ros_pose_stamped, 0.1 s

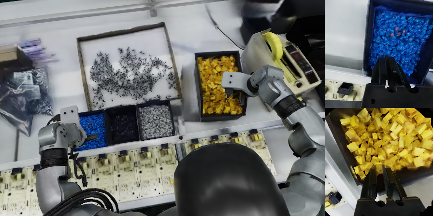R 356 -201 101, 18 21 -96, 93 -36 10, 10. L 289 313 63, 24 8 -97, 16 -99 -4, 2. Camera 64 81 798, 37 -5 -93, -13 -99 0
right_pose: {position: {x: 0.3562, y: -0.2007, z: 0.1013}, orientation: {x: -0.813, y: -0.565, z: -0.135, w: 0.035}}
right_gripper: {position: 0.0102}
left_pose: {position: {x: 0.2891, y: 0.3128, z: 0.0631}, orientation: {x: -0.989, y: -0.076, z: -0.123, w: 0.031}}
left_gripper: {position: 0.0022}

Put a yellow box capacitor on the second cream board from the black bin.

right_pose: {position: {x: 0.3557, y: -0.2002, z: 0.1025}, orientation: {x: -0.813, y: -0.565, z: -0.135, w: 0.038}}
right_gripper: {position: 0.0000}
left_pose: {position: {x: 0.2894, y: 0.3127, z: 0.0635}, orientation: {x: -0.989, y: -0.077, z: -0.123, w: 0.030}}
left_gripper: {position: 0.0172}
